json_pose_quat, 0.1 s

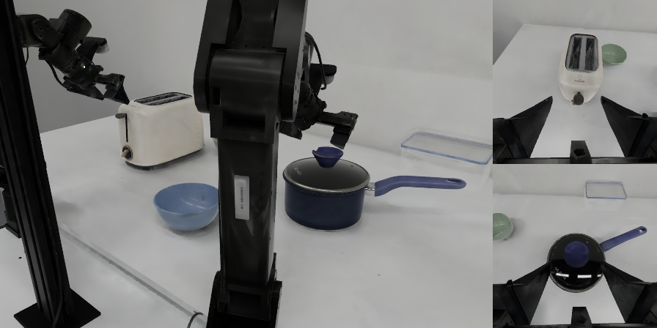R 370 -179 170, 69 3 -72, 5 -100 0, 88. L 260 330 192, 70 8 -71, 12 -99 0, 87. Camera -300 -555 433, 71 59 -38, 64 -77 0
{"right": {"position": [0.370, -0.179, 0.170], "rotation": [0.008, -0.927, -0.023, -0.375], "gripper": 0.088}, "left": {"position": [0.260, 0.330, 0.192], "rotation": [0.021, -0.922, -0.055, -0.383], "gripper": 0.087}}

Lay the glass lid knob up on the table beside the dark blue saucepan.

{"right": {"position": [0.383, -0.181, 0.154], "gripper": 0.080}, "left": {"rotation": [0.022, -0.921, -0.056, -0.384], "gripper": 0.088}}
